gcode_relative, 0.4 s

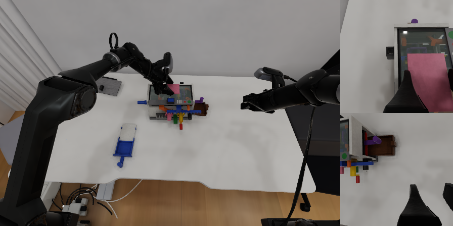R 369 -270 205, 38 26 -89, 3 -96 -27, 39. L 487 9 162, 4 -65 -76, -100 -4 -2, 51. Camera 22 -2 684, 54 2 -84, 3 -100 0

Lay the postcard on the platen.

T1 G91 G1 X0.0 Y0.0 Z0.0 A0.0 B0.0 C0.0 S38.0
T2 G91 G1 X0.1 Y0.0 Z-1.1 A0.0 B0.0 C0.0 S46.1
